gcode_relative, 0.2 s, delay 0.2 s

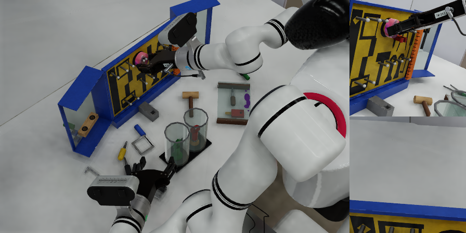R 497 53 188, 81 15 -57, 18 -98 0, 38. L 283 221 133, 48 -81 -32, -78 -57 26, 64. Camera -146 582 1050, 43 -42 -80, -70 -72 0

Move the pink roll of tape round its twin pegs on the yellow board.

T1 G91 G1 X-1.3 Y0.3 Z-1.0 A0.2 B0.3 C-0.1 S49.0
